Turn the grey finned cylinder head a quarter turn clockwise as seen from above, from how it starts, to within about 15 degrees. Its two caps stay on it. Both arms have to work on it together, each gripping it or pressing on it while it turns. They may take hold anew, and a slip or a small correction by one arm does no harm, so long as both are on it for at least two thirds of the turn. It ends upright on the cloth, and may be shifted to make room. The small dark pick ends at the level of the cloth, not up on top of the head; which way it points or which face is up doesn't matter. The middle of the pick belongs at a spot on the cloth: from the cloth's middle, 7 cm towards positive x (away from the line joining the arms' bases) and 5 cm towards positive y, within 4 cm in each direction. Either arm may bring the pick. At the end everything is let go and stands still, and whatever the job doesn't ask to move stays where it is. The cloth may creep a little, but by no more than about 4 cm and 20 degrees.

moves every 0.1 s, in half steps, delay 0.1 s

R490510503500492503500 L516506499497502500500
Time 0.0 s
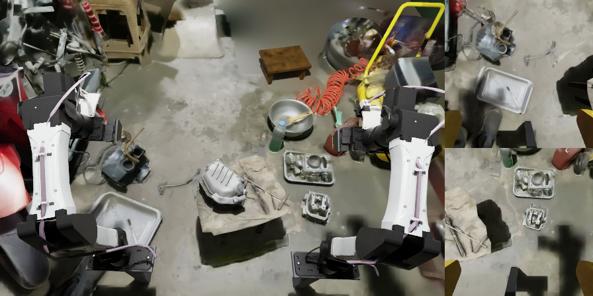C556 R602666362501589545600501497094 L416664369503588547600499496094

R479518505502482504500 L528512499497504500500
R463536510502468507494 L544520498494506501500
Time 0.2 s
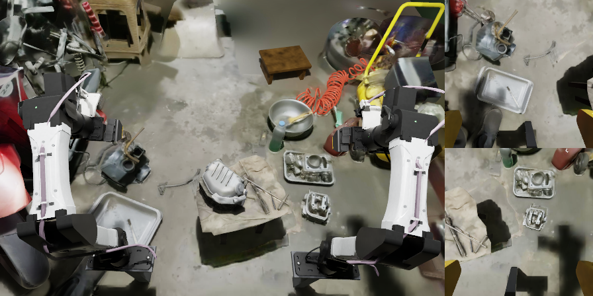C556 R602667362500590545600501498094 L417665369503589546600499495094

R448542509504456511494 L550520497494506501500
R438544507508448513494 L557518497497506500500
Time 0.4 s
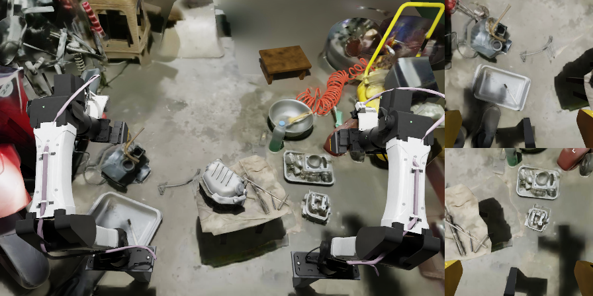C556 R600672364494590543600503507088 L422668368505590542600499491094

R431540506509444514500 L561520498499506502500
R428538507509442514495 L565522496498506503494
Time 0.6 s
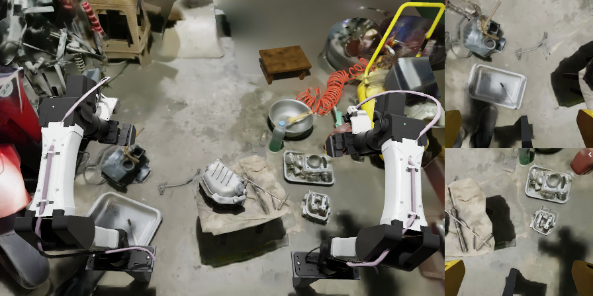C556 R597676364488589543599505516086 L426669368507591541599498488094

R428538507510442517500 L567522497496506502494
R428540507510442517495 L566524499496504502495
